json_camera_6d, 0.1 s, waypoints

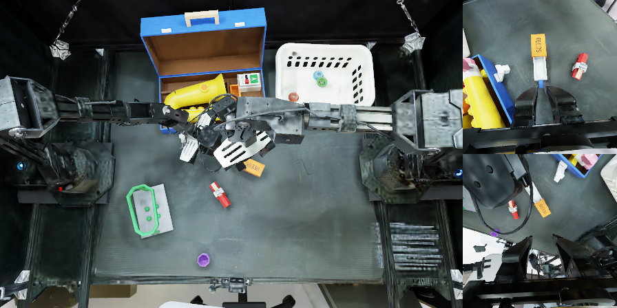R 50 13 679, 12 35 93, 82 -56 10, 43. L -34 -7 837, 64 44 63, -43 88 -19, 9. Camera 860, -2 -22 -98
{"right": {"position": [0.050, 0.013, 0.679], "rotation": [-0.552, -0.752, 0.360, 0.825, -0.556, 0.104], "gripper": 0.043}, "left": {"position": [-0.034, -0.007, 0.837], "rotation": [0.639, 0.145, -0.756, -0.426, 0.884, -0.191], "gripper": 0.009}}

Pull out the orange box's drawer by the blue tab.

{"right": {"position": [0.050, 0.013, 0.678], "rotation": [-0.552, -0.756, 0.352, 0.825, -0.555, 0.104], "gripper": 0.042}, "left": {"position": [-0.034, -0.004, 0.847], "rotation": [0.640, 0.144, -0.754, -0.426, 0.884, -0.193], "gripper": 0.000}}
